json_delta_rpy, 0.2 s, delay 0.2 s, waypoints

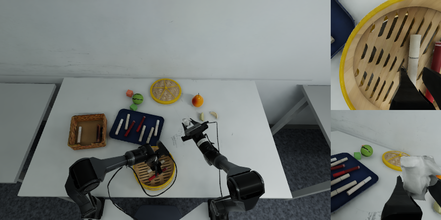R 376 -155 181, 87 43 -23, 47 -87 15, 44. L 195 11 64, 9 -11 -99, -80 -60 0, 30. Camera -103 -31 1045, 54 -1 -84, 1 -100 2

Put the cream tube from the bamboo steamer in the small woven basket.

{"right": {"position": {"x": -0.2, "y": 0.1, "z": -0.8}, "rotation": {"roll": -0.2, "pitch": 0.2, "yaw": 0.6}, "grip": 0.38}, "left": {"position": {"x": 0.1, "y": -8.0, "z": -8.0}, "rotation": {"roll": -0.3, "pitch": -0.1, "yaw": -0.1}}}
